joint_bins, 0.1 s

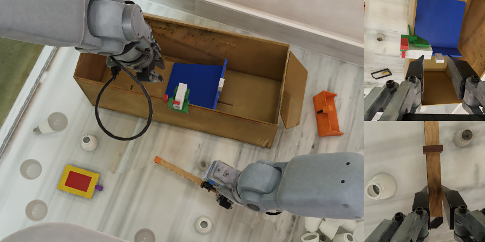R joints 12 67 -111 96 74 -24 11, 294 -60 79, 4 22 -98, 98 -18 0, 16. L joints -57 -61 127 -103 99 -18 -10, 474 149 316, 19 -22 -96, 96 23 14, 27. Camera 110 -14 1211, 29 9 -95, 30 -95 0

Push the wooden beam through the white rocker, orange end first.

131 127 128 132 129 126 129 6 129 139 131 128 134 141 132 70
